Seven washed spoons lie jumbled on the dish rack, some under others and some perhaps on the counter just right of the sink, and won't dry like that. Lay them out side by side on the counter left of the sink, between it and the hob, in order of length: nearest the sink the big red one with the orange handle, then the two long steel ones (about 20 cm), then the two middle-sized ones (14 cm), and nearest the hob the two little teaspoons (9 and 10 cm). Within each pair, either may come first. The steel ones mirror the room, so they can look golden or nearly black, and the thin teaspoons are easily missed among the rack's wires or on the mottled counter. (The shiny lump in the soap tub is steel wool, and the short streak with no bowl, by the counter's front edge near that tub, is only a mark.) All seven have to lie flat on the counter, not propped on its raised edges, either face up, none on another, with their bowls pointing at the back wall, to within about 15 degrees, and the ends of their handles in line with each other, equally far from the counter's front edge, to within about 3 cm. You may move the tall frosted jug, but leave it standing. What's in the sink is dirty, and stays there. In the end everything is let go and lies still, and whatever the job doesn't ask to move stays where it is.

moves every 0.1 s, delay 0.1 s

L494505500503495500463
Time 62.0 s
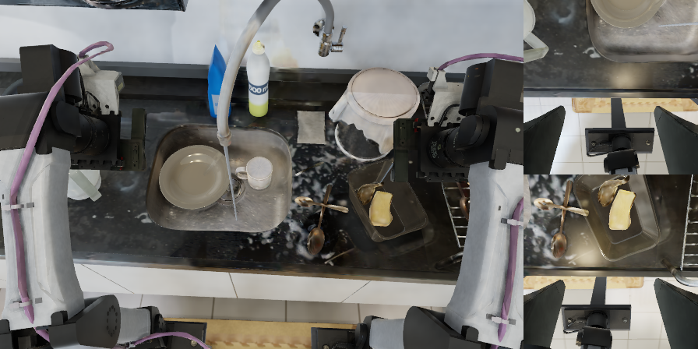C562 R569638327498587549600502501087 L435638329504588547600498496087

L488510500506489501463
L481512498510483501479
L478508494513480502500
L477507492513478503500
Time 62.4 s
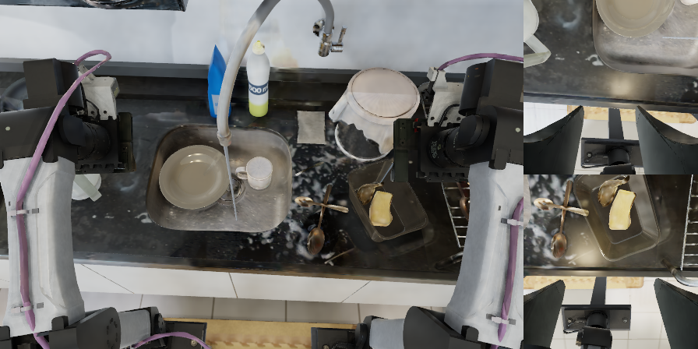C562 R569638327498587549600502501087 L430645331498584554600498508050

L477509493512478503500
L475512494511477504500
L474512494511476505500
L473512494511476506500
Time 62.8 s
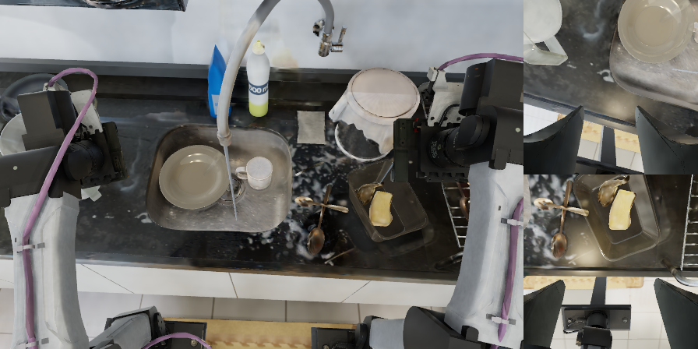C562 R569638327498587549600502501087 L424651331482576562596499529050

L472511495512476506500
L470511495511476507500
L470511495511476507500
L471510496510476508500
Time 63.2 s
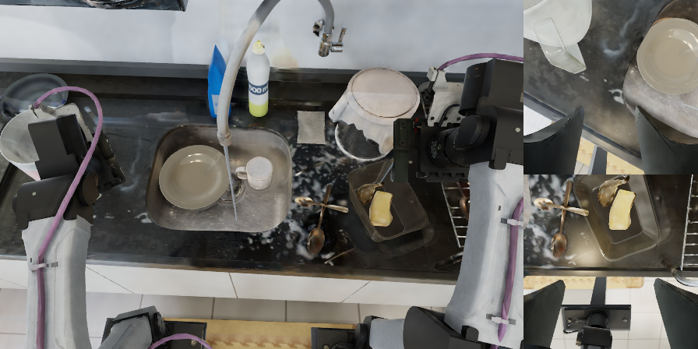C562 R569638327498587549600502501087 L417656332466568565589500546050

L473508496509478507500
L476505496507481507500
L484499495505487505500
L487497496505489505500
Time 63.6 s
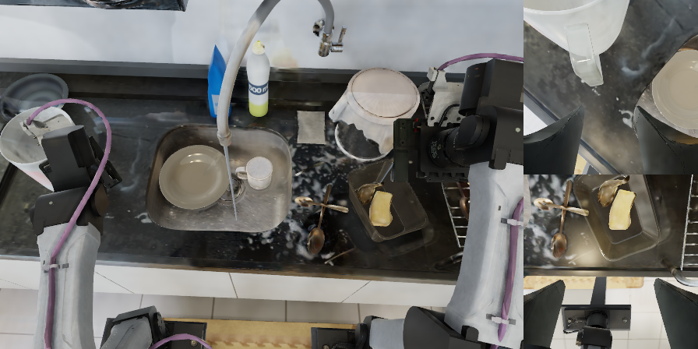C562 R569638327498587549600502501087 L410662333449561561577501563050

L487496498506491505500
L488498498505491505500
L489498497504492504500
L489498498504492504500
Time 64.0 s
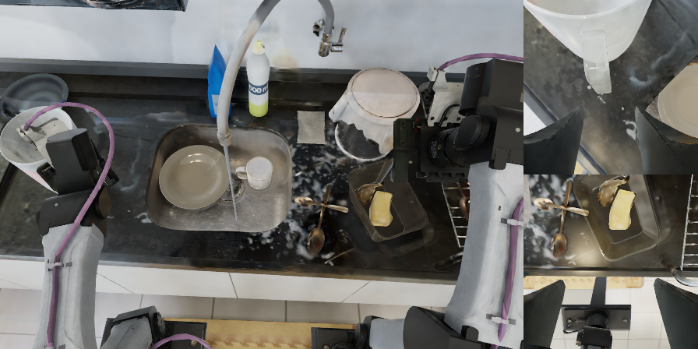C562 R569638327498587549600502501087 L407663333443557559573501569050

L489499499504492504500
L490500499504492504500
L493499498502494503500
L495498497501496502500
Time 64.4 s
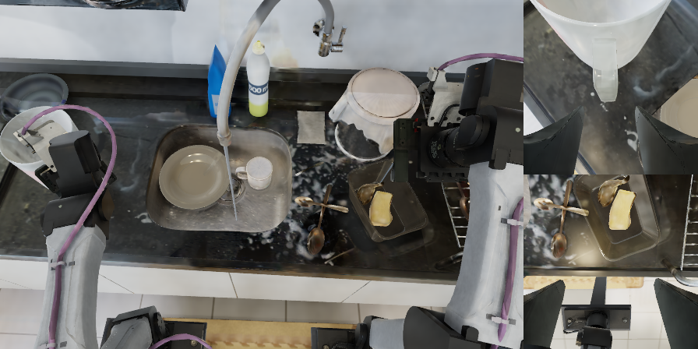C562 R569638327498587549600502501087 L405664334438553557568501573050

L497497499501497502500
L498498499
L498498499
hold
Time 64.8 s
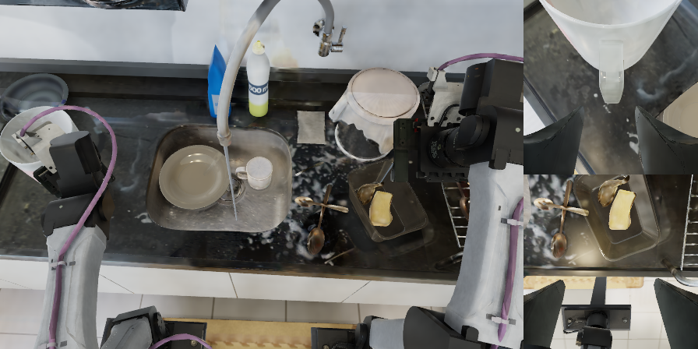C562 R569638327498587549600502501087 L404664333436552556566502575050

L500498501
hold
hold
hold
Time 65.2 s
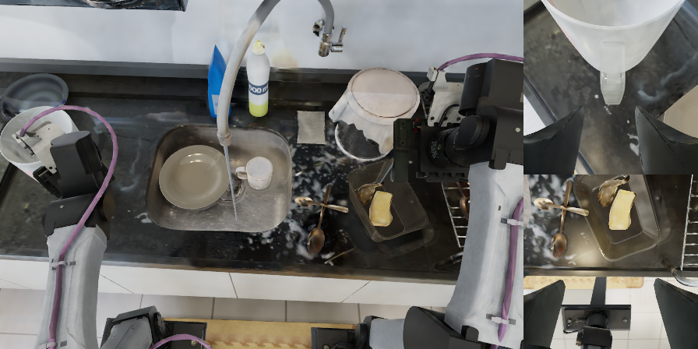C562 R569638327498587549600502501087 L404663333435552556566502575050

hold
L496503506
L492507511
L488512512
L486516511
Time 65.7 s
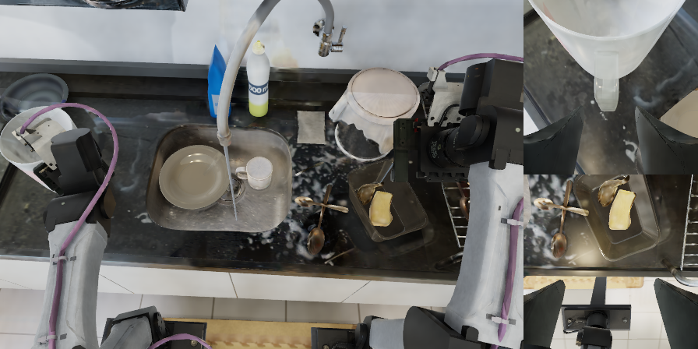C562 R569638327498587549600502501087 L402664337435550557566500575050

L485515509498502499500
L487515509498503499500
L491513507497503498500
L493511506497503498500
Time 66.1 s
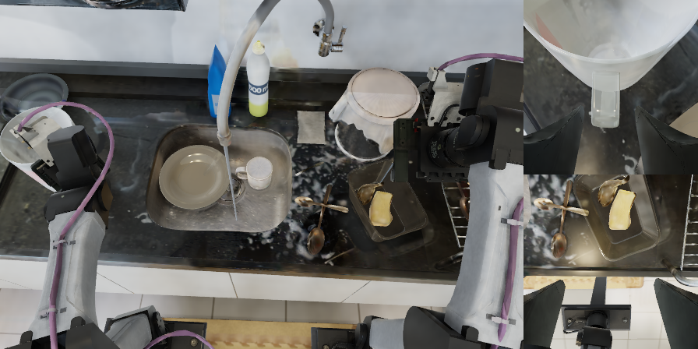C562 R569638327498587549600502501087 L398668340434550556565500576050

L495507504498503499500
L496502503499503500500
L498502502499503500460
L498503501498503499460
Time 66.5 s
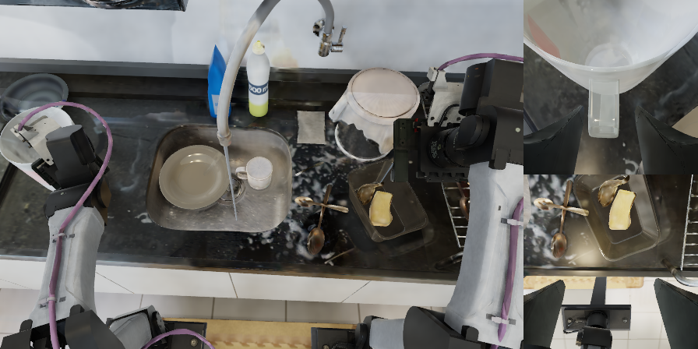C562 R569638327498587549600502501087 L397669341435550557565500576032

L498503500498502499468
L498503500498502499479
L499503500498502499479
L499503500498501499479
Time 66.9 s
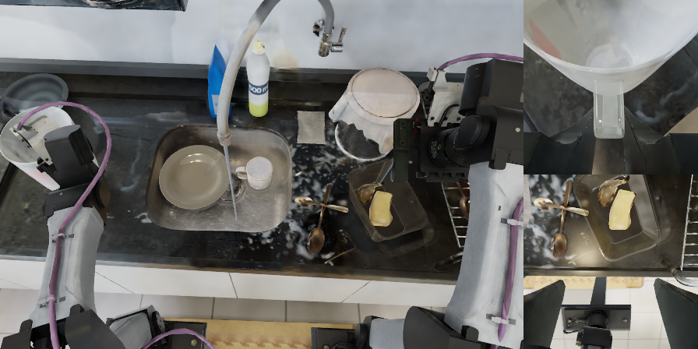C562 R569638327498587549600502501087 L396669341435550557566500575022

L500501500
L500500500
L501496500
L501492500
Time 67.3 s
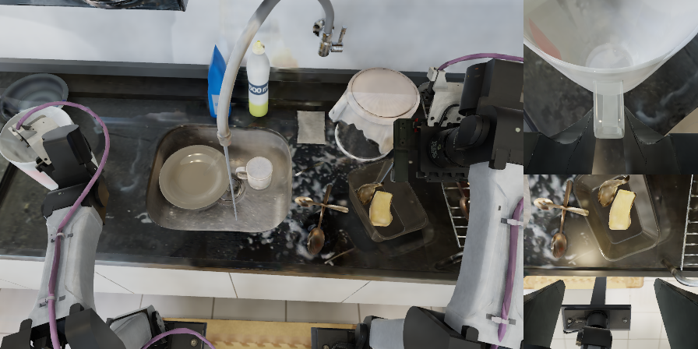C562 R569638327498587549600502501087 L396669341435551557566501575022

L501488500
L500483501
L499480502
L499478503503500502490
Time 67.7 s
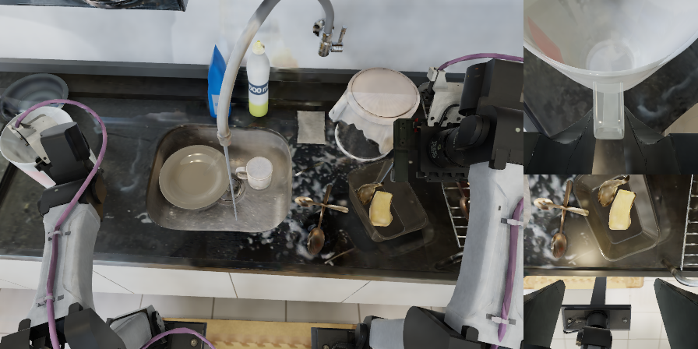C562 R569638327498587549600502501087 L397669340437555555567502574022

L499479504504500502490
L498479504504500503490
L498480504505500503490
L498480504505500503490
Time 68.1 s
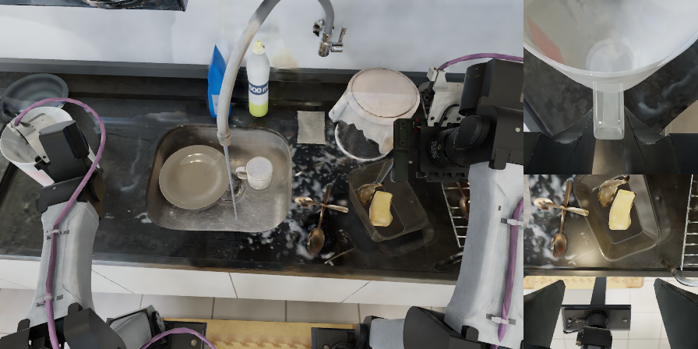C562 R569638327498587549600502501087 L397668340438555555567502574022

L498480504505500503490
L498480504505500503490
L498480504505500503490
L498481504505499503490
L497482504505499503490
L497482503505498503490
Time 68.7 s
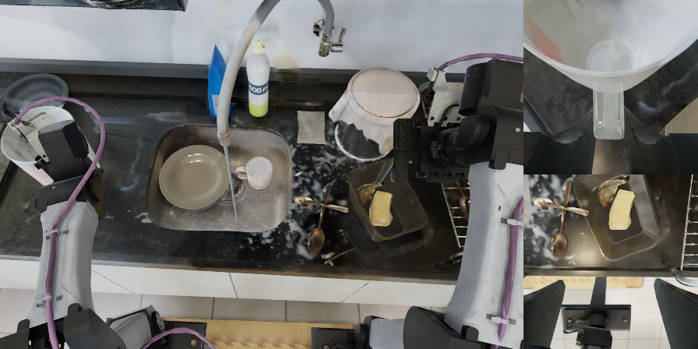C562 R569638327498587549600502501087 L397667341438555556568502573022

L498488501504498502490
L498493499502498502490
L498493499502498502490
L497493499502498501490
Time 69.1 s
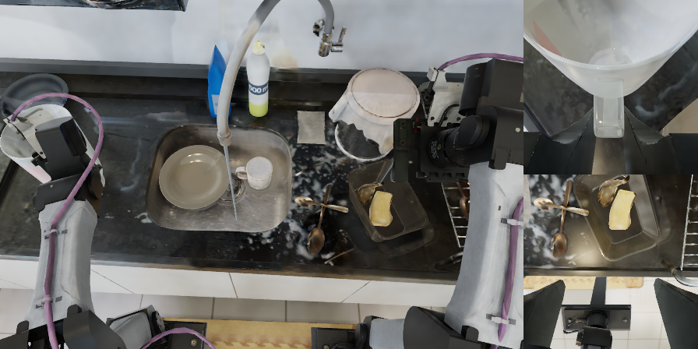C562 R569638327498587549600502501087 L397665341437554556568502574022

L498494499502498501490
L499494500
L499494500
L499495500
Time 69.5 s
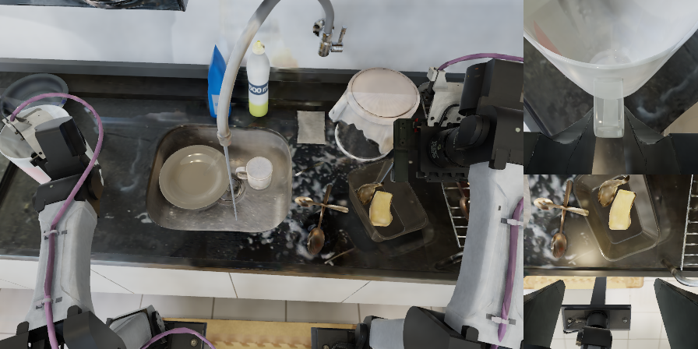C562 R569638327498587549600502501087 L396665341436553556567502574022

L500497501
hold
hold
hold
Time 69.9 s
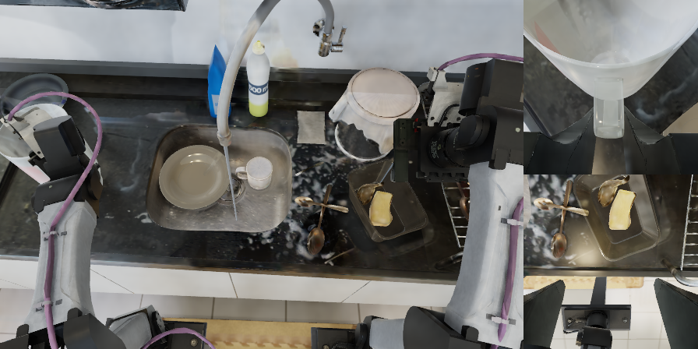C562 R569638327498587549600502501087 L396664341436552556567501575022

hold
hold
hold
hold
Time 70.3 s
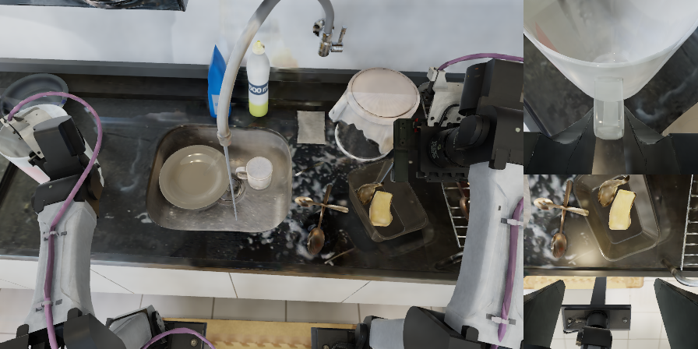C562 R569638327498587549600502501087 L396664341436552556566501575022

hold
hold
hold
L502507498
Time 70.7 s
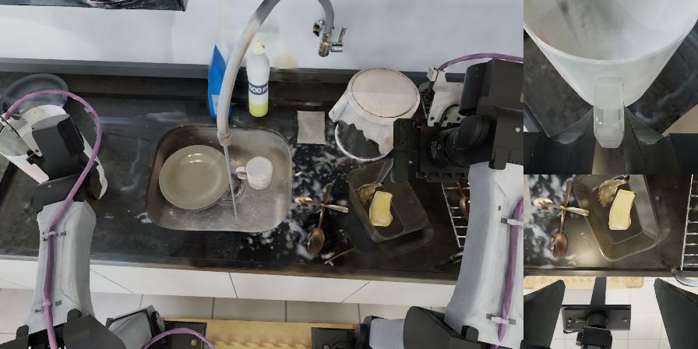C562 R569638327498587549600502501087 L396662342435550557566500575022

L502509498
L502509498
L505509495499501500490
L508510493501501502490
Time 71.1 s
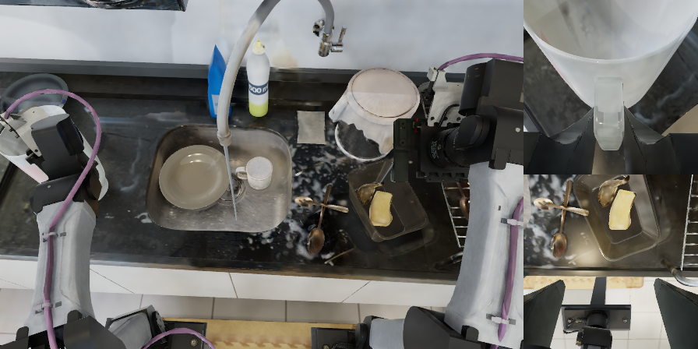C562 R569638327498587549600502501087 L396662342435550557566500575022

L513514489502501505490
L516518486502501506490
L517522484501500506490
L515525484500500506490
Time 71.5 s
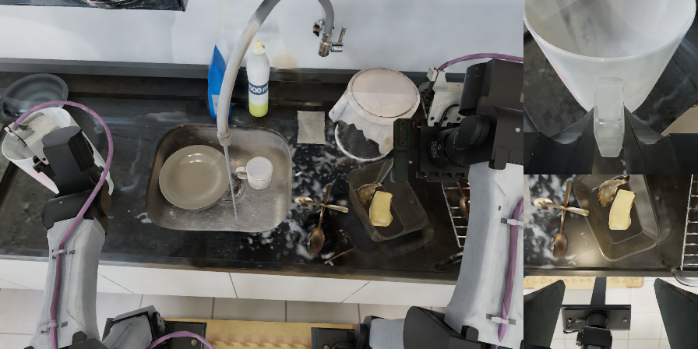C562 R569638327498587549600502501087 L399662340433542561567498574022

L512525485499499505490
L510525487498500504490
L507524490496500503490
L505523491495500502490
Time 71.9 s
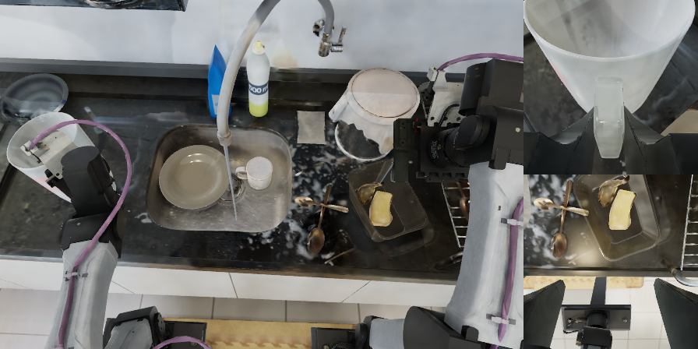C562 R569638327498587549600502501087 L403664336430533564566496575022

L504522493494500501490
L503521494493501501490
L502521495493501500517
L502521495493501500517
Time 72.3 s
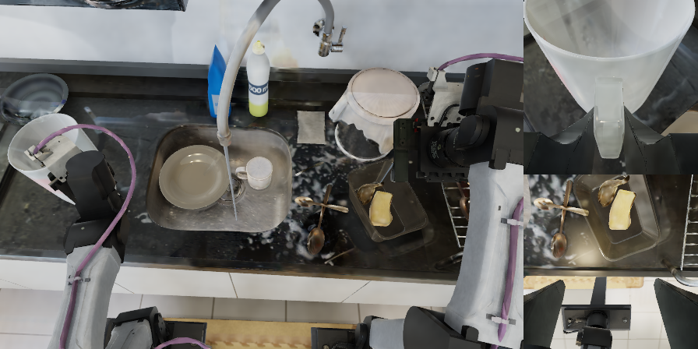C562 R569638327498587549600502501087 L403664336430532563566496575023

L502521495493501500514
L502523495492501499500
L503519497493502499500
L503513499495502499500
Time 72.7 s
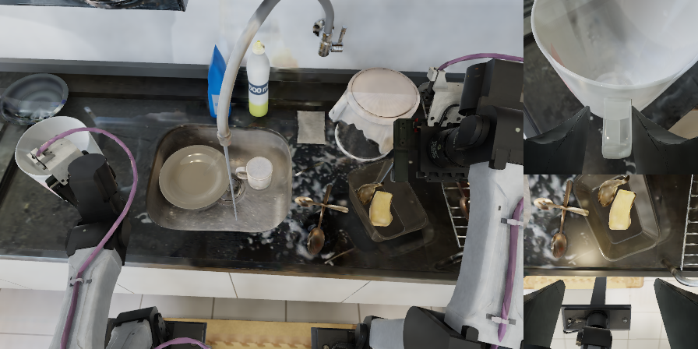C562 R569638327498587549600502501087 L403666335429532562566499575038

L502518501497501501500
L501524502500501502500
L499530502502501504500
L497530501502500505500
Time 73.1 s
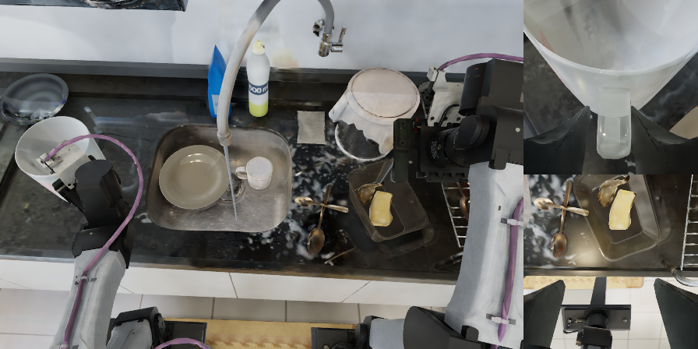C562 R569638327498587549600502501087 L403672335429529564567498575038

L498527499500500505500
L498524499499500504500
L498518500500500504500
L499516500500500503500
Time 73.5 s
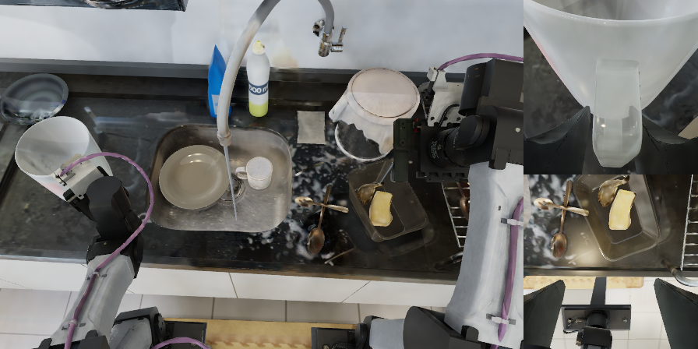C562 R569638327498587549600502501087 L402680336428523565567499574038

L499514499
L499512500500500502500
L499510501
L499512500500499502500
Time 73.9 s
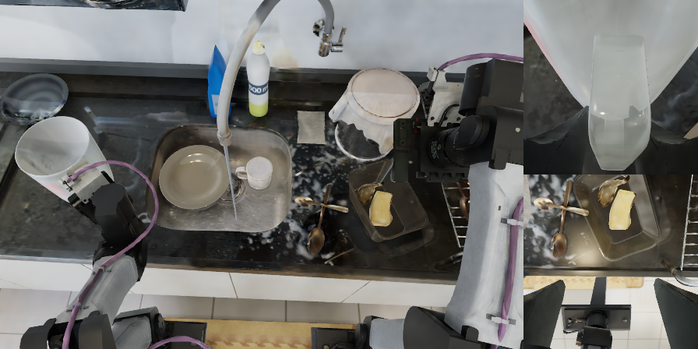C562 R569638327498587549600502501087 L402683336427520566567500574038

L499512500
L500509500
L500505500
hold
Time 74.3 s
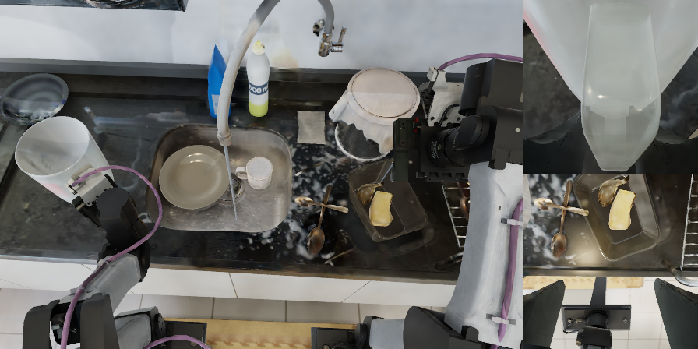C562 R569638327498587549600502501087 L402686336427520565566501575038

hold
hold
L501500502501500500492
L503500504501500500492
L502501503500500500465
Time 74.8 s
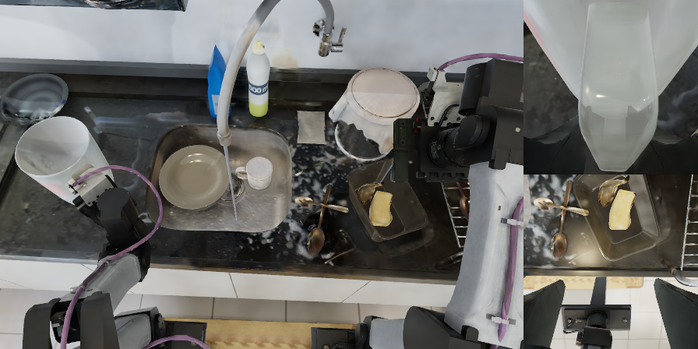C562 R569638327498587549600502501087 L402686336426519565566501575032

L501500502500500500469
L499498501501500500481
L499498501501500500481
L499498501501500500481
L499496501
L499494501501500501490
L499491501502500502490
L499487501503500502490
L499485501503500503490
L499482501503500503490
L499483501503500503490
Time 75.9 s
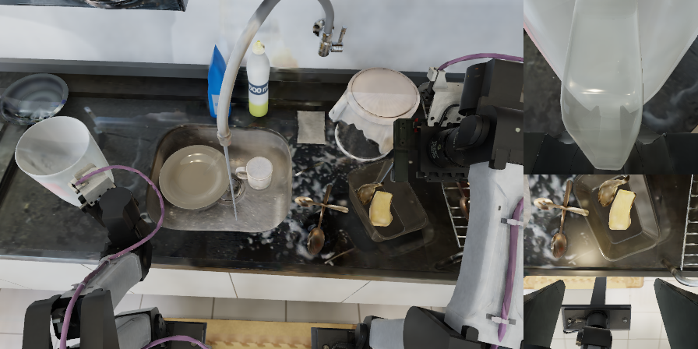C562 R569638327498587549600502501087 L403687336427519565567502574020

L499483501504500503490
L499483502504500502490
L499484502504500502490
L499484502504499502490
